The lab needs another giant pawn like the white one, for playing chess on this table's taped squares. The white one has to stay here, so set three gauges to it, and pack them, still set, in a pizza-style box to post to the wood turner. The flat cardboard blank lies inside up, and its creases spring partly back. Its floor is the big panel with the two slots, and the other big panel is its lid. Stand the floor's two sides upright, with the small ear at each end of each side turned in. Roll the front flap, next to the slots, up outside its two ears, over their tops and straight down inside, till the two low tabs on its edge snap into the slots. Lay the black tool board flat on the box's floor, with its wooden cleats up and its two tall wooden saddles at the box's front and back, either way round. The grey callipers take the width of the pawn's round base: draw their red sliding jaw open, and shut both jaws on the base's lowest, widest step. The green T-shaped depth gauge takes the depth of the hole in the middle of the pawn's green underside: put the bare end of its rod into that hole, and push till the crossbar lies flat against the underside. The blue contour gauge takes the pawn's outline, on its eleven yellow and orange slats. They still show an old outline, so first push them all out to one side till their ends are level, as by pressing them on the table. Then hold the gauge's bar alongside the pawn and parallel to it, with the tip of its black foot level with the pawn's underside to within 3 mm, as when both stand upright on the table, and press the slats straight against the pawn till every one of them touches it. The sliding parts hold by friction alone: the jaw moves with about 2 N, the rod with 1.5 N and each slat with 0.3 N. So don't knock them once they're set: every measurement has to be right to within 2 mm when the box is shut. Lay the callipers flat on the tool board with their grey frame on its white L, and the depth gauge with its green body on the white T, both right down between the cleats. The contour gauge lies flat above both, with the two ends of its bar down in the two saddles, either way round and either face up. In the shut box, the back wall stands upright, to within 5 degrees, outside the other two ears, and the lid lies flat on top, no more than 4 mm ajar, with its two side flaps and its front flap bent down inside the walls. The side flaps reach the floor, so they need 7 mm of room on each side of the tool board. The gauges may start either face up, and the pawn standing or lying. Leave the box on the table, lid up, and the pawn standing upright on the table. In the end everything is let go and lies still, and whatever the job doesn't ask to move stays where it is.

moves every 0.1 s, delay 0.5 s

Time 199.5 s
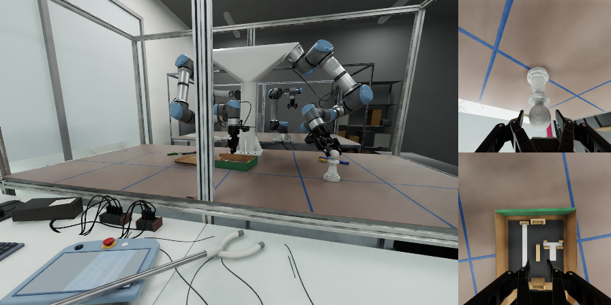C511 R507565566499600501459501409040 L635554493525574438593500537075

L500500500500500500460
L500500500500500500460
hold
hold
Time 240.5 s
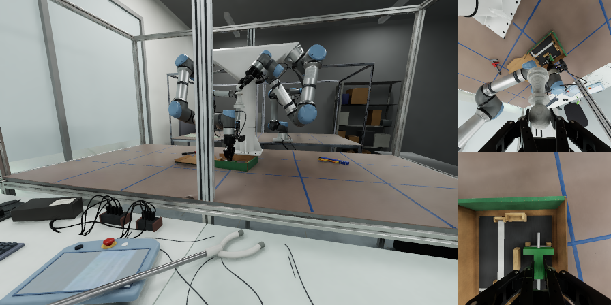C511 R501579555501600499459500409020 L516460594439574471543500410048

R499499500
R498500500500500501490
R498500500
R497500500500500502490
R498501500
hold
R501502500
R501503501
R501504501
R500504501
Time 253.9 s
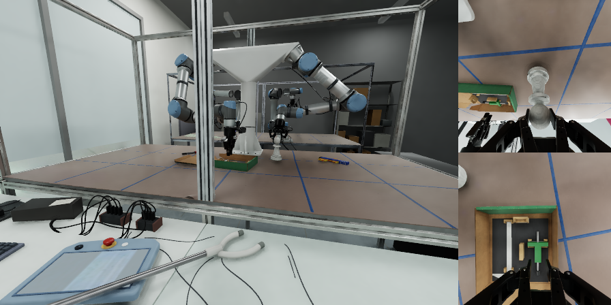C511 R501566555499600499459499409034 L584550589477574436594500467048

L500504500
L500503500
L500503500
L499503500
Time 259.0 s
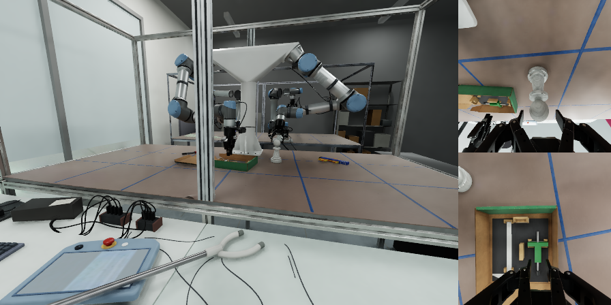C511 R501566555499600499459499409034 L585549592477574436594500467074

L500498501
hold
hold
hold
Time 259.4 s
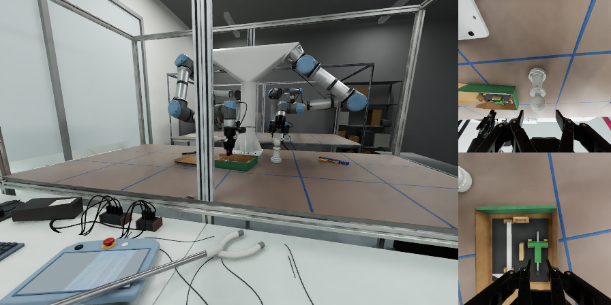C511 R501566555499600499459499409034 L587543598477574436594500467074

hold
hold
R496501504
R485503517500503500500
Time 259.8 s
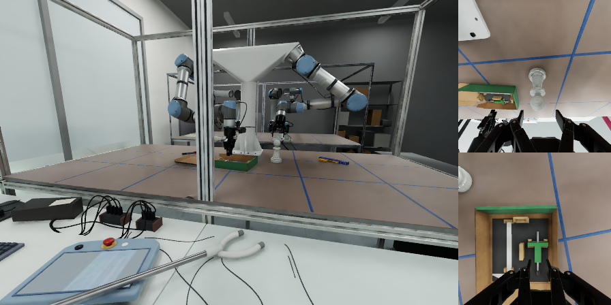C511 R501566555499600499459499409034 L587542598477574436594500467074

R468505535500507500500
R449505556500511501500
R434503576500515501500
R423497590501517501500
R419489597501518501500
R422482597501518501500
R432478587500516501500
R448479568500512501500
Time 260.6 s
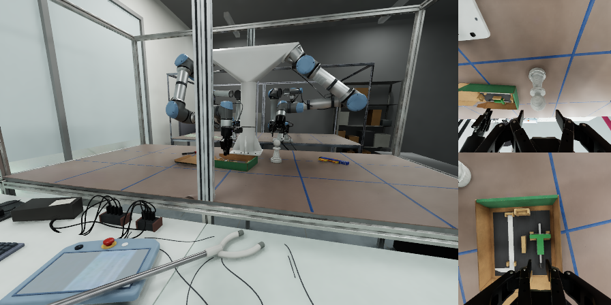C511 R494567561499600499455499411034 L587542598477574436594500467074

R466485546500508501500
R480490527500505500500
R490495515
R495498507
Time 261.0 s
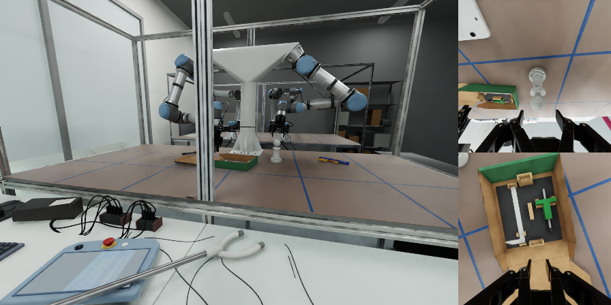C511 R475565583498600500442499418034 L587542598477574436594501467074

R498499504
R500500502
hold
hold
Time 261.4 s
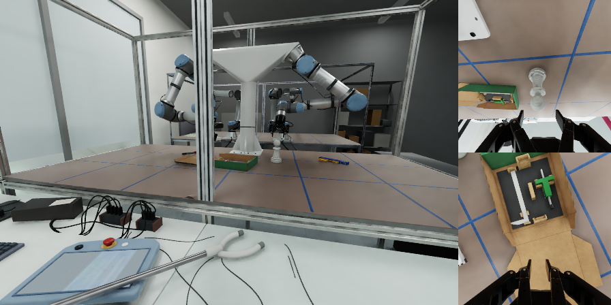C511 R464561595497600500436498424034 L587542598477574436594501467074

hold
R499504506
R495513524500502501500
R489526550500505501500
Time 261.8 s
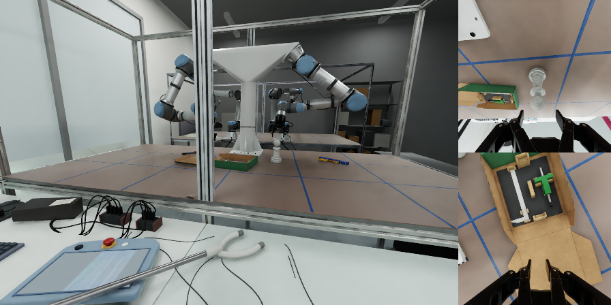C511 R463560597497600500435498424034 L587542598477574436594500467074

R482537580500508501500
R474542607500511501500
R466540627500513501500
R471528602500511500500
R467518607499512500500
R465506605499513499500
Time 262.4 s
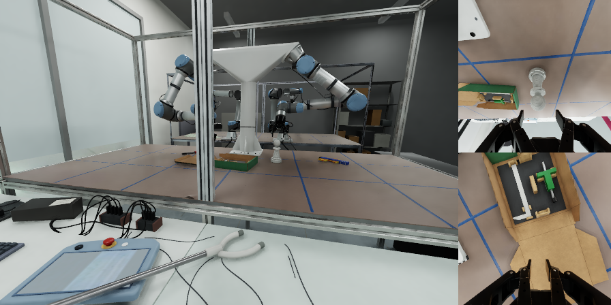C511 R462563602497600500434498425034 L587542598477574436594500467074

R463496606499514498500
R463488599499514497500
R468482583499513497500
R475483561499510497500
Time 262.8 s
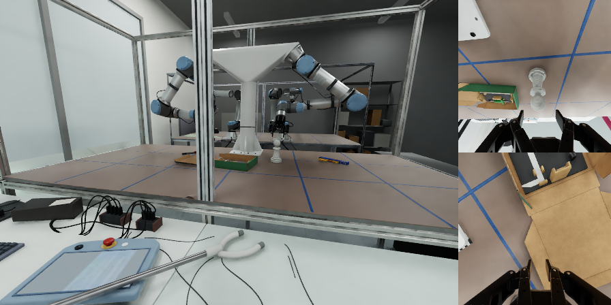C511 R455573629497600501427498432034 L587542598477574436594501467074

R484487538500507498500
R491491521500504499500
R495495510
R497498504
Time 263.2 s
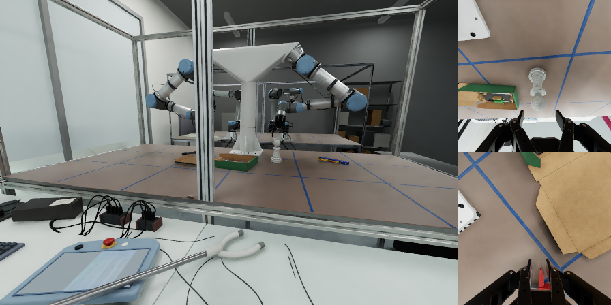C511 R447574654498600500420499440034 L587542598477574436594501467074

R498499501
hold
hold
hold
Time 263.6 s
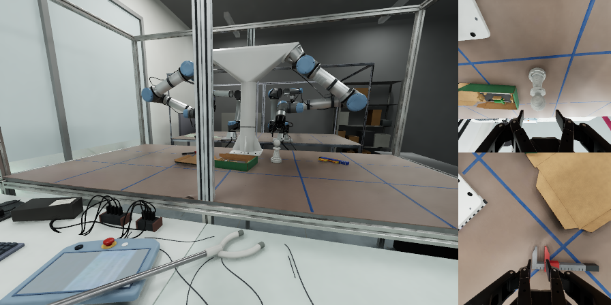C511 R442570666500600500416500446034 L587542598477574436594501467074

hold
R499505499500500500466
R498510498500500500466
R497514497500501500466
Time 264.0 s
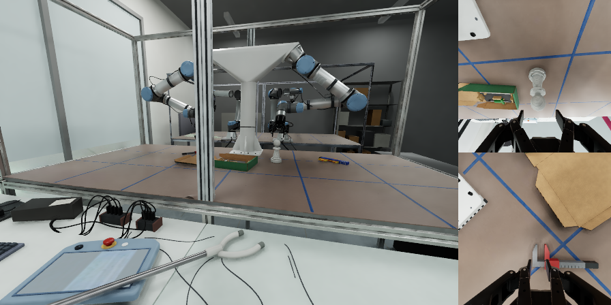C511 R441570666500600500416500446034 L587542598477574436594501467074

R497516496
R498516496499501500476
R499513497499501500492
R499512498
R500512498
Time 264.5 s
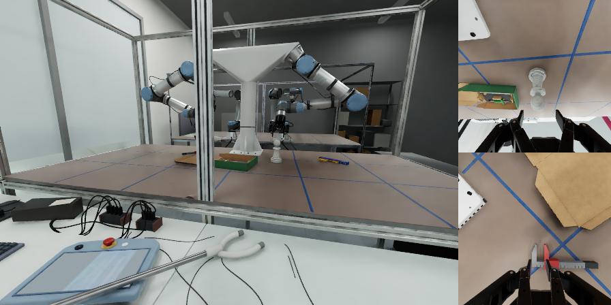C511 R441570666500600500416500446029 L587542598477574436594501467074

R500512498
R500511499
R500511499
R500510499
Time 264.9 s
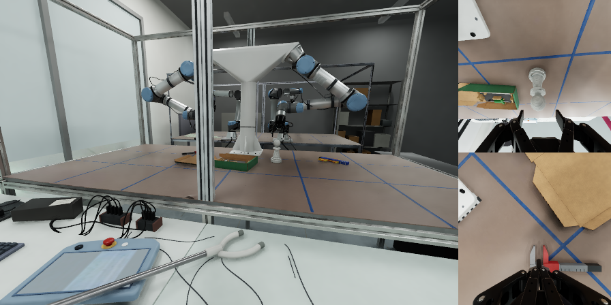C511 R440574665500600500415500447000 L587542598477574436594501467074

R500509499
R500508499
R501507499
R501507499
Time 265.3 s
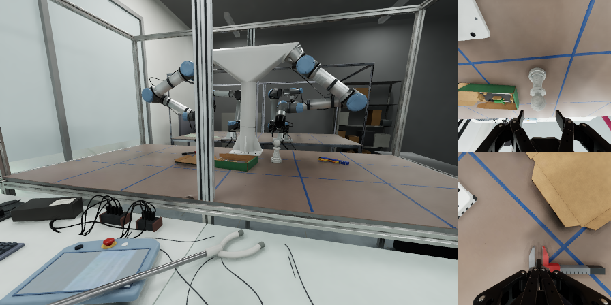C511 R440576665500600499415500447000 L587542598477574436594501467074

R501506499
R501506499
R501505499
R501505499
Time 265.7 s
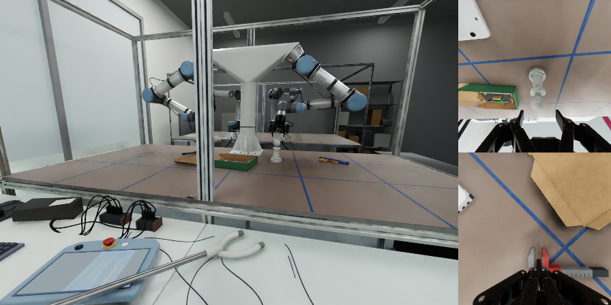C511 R440579665500600499415500447000 L587542598477574436594501467074

R501504499
R500505499
R500505500
R500505500
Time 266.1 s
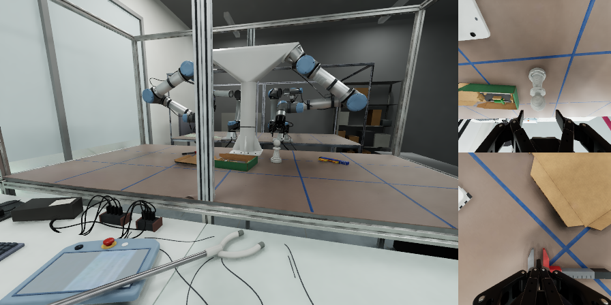C511 R440580665500600499415500447000 L587542598477574436594501467074

R501505500
R501505500
R501505500
R501504500
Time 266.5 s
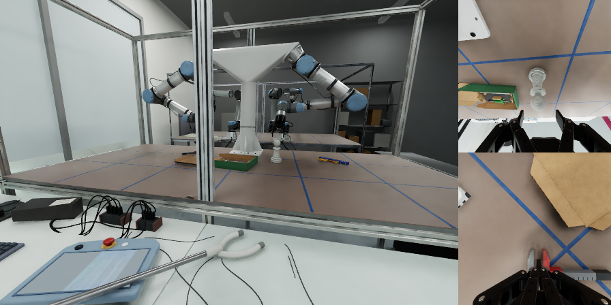C511 R440581665500600499415500447000 L587542598477574436594501467074

R501503500
R501502500
hold
hold
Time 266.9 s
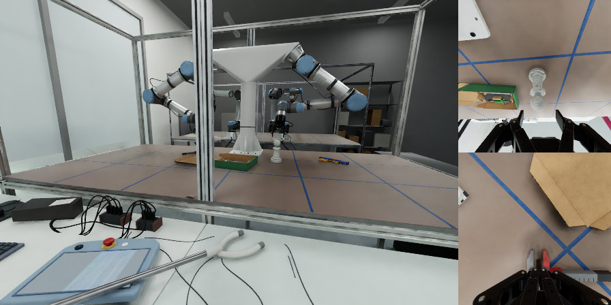C511 R440582665500600499415500447000 L587542598477574436594501467074

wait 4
R500500500500500500540
R500500500500500500540
R500501500500500500540
R500502500500500500540
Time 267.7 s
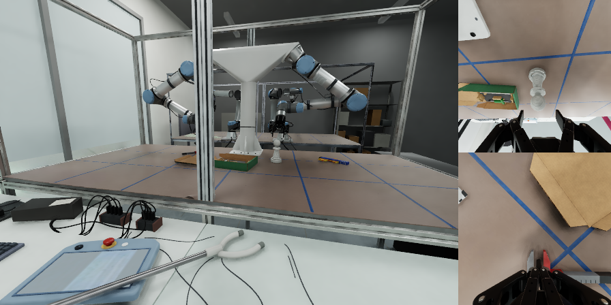C511 R440583665500600499415500447000 L587542598477574436594501467074

R500503500500500500540
R500504500500500500540
R500504500500500500529
R500504500500500500529
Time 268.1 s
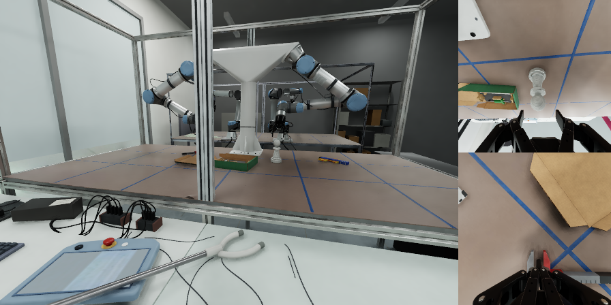C511 R440583665500600499415500447005 L587542598477574436594501467074

R500503500500500500523
R500503500500500500510
R499502500
R499502500
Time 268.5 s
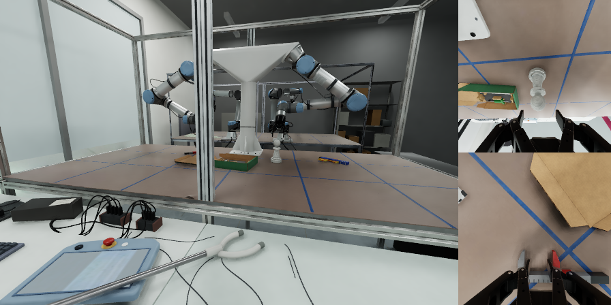C511 R440583665500600499415500447043 L587542598477574436594501467074

hold
hold
hold
hold
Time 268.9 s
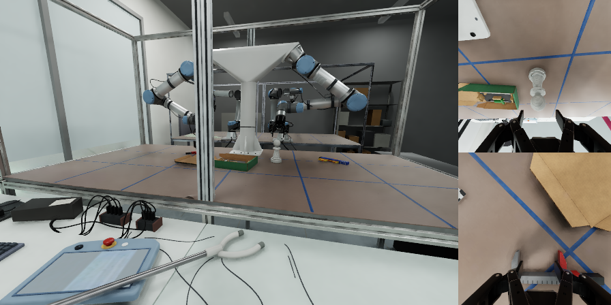C511 R440584665500600499415500447069 L587542598477574436594501467074

R500501500500500500481
R500500500500500500481
R500500500500500500481
hold
R500500500500500500491
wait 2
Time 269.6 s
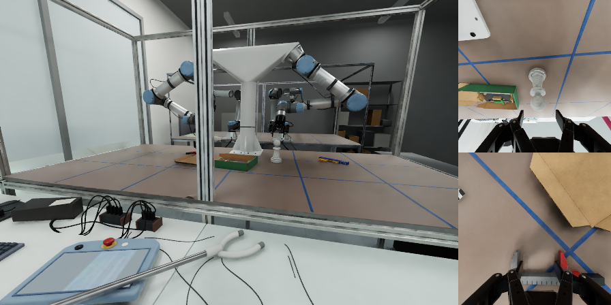C511 R440584665500600499415500447069 L587542598477574436594501467074

hold
hold
hold
hold
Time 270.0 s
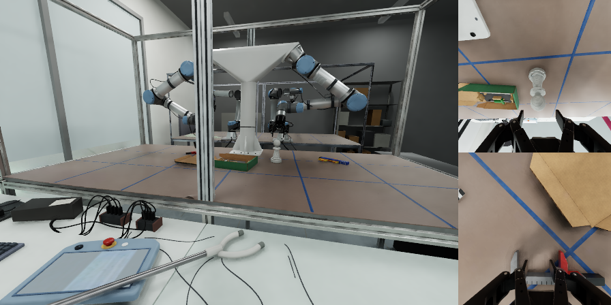C511 R440584665500600499415500447050 L587542598477574436594501467074

hold
R500478500
R500455500
R499456500
R498464500
R498478500
R499488500
R499494500
R499497500
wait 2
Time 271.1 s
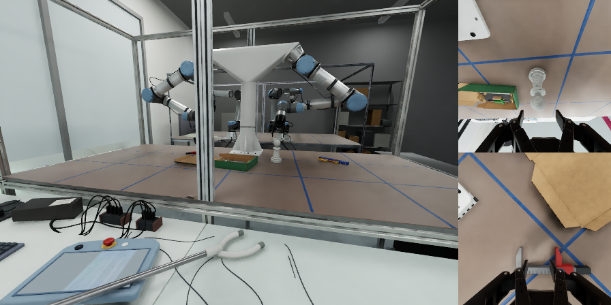C511 R440575665500600499415500447050 L587542598477574436594501467074

hold
hold
hold
R499501499
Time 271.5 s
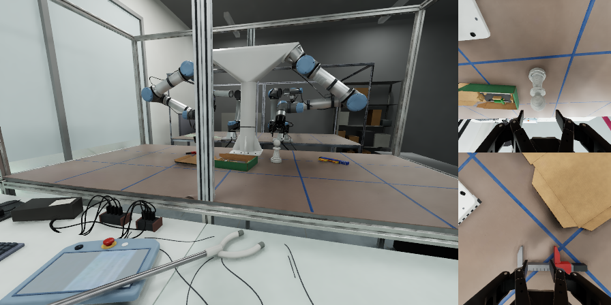C511 R440573665500600499415500447050 L587542598477574436594501467074

R499502499501497500500
R497503499502494499500
R496504499502490499500
R495505498503486498500
R493506497503482497500
R491506497503478495500
R489506496504474494500
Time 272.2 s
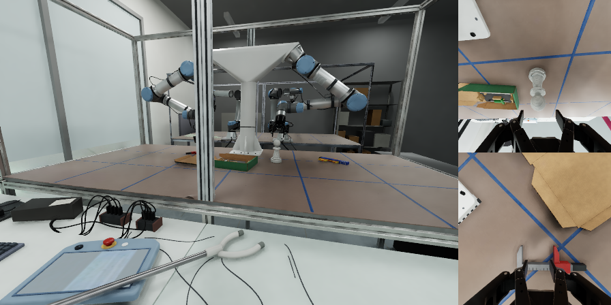C511 R440573665500600500415500447050 L587542598477574436594501467074

R488506496504471493500
R485507496503468492500
R484506495503466491500
R482505495502464490500
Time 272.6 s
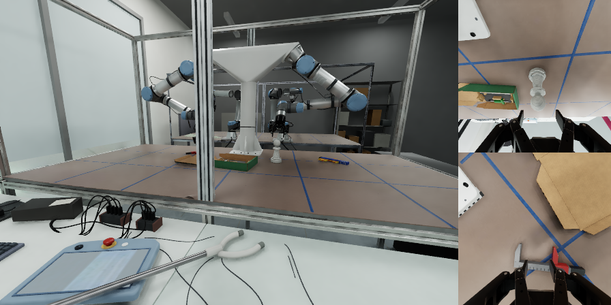C511 R438574664501600502422502438050 L587542598477574436594501467074

R481504495502462489500
R480503495501461488500
R480502495500460487500
R480501495499460486500
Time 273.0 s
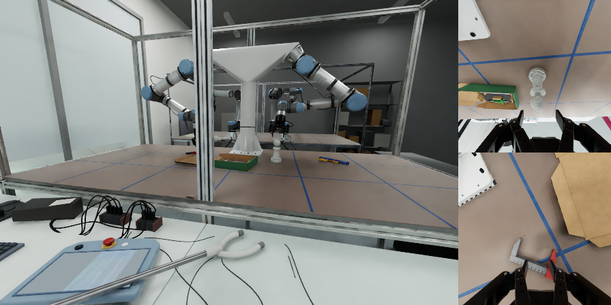C511 R436576663506600506438508422050 L587542598477574436594501467074

R479499496498461486500
R479498496497461486500
R480497497496463485500
R480496498495464486500
